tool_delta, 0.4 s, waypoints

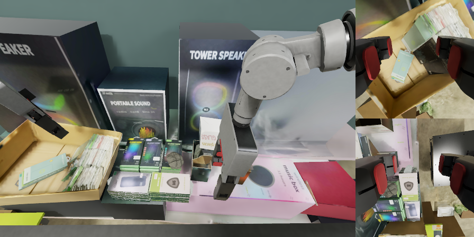R 160 544 275, 0 100 0, -12 0 -99, 106. L -522 477 465, 5 96 26, 79 12 -60, 106. Base. Camera 803, 1 67 74, 100 -2 0

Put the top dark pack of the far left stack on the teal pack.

R500500500 L609555584510506473500 B500500501
